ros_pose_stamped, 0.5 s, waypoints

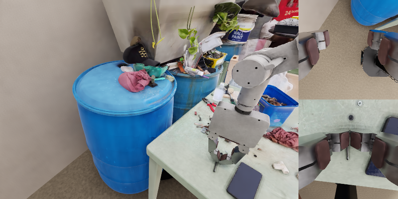R 423 -305 7, 1 -1 -100, -58 -81 0, 13. L 267 511 272, 30 -2 -96, 0 -100 2, 102. Base. Camera 56 -1 578, 83 0 -56, 0 -100 0
right_pose: {position: {x: 0.4228, y: -0.3049, z: 0.0070}, orientation: {x: 0.952, y: -0.306, z: 0.007, w: 0.003}}
right_gripper: {position: 0.0127}
left_pose: {position: {x: 0.2667, y: 0.5108, z: 0.2716}, orientation: {x: 0.989, y: 0.002, z: 0.149, w: 0.008}}
left_gripper: {position: 0.1020}
base: {forward: 0.0000, left: 0.0000, turn_left: 0.000}

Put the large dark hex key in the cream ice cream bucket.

right_pose: {position: {x: 0.4252, y: -0.2908, z: 0.0069}, orientation: {x: 0.949, y: -0.317, z: 0.006, w: 0.000}}
right_gripper: {position: 0.0130}
left_pose: {position: {x: 0.2669, y: 0.5099, z: 0.2720}, orientation: {x: 0.989, y: 0.002, z: 0.150, w: 0.009}}
base: {forward: 0.0000, left: 0.0000, turn_left: 0.001}
